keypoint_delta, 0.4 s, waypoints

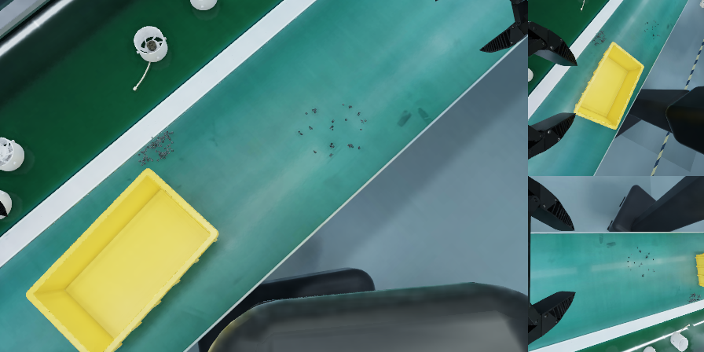R 286 638 334, -33 91 -25, -60 0 80, 94. L -328 561 12, 51 85 -13, -26 1 -96, 78. Camera 755, 0 99 17, 100 0 0

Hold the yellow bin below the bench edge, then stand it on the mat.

R500500500500500500500500500 L541572437457485468515485400
